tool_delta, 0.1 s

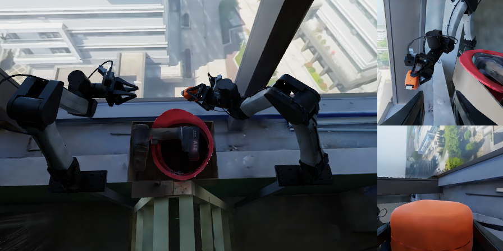R 25 886 529, -82 39 41, 42 91 -3, 75. L -198 754 466, 100 -1 -3, -4 -14 -99, 34. Camera 1351, 1 92 40, 100 -1 0

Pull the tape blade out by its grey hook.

R503530524493497495495 L457491503503498505499
